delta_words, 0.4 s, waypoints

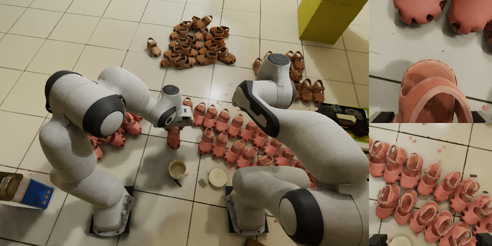R 305 787 505, 1 100 -1, 100 -1 3, 78. L -40 1003 516, 1 99 -12, 100 -1 6, 61. Camera 1109, 1 88 48, 100 -1 0

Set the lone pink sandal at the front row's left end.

L right 60 down 14 away 12 tipnear 1 cw 1 close 4
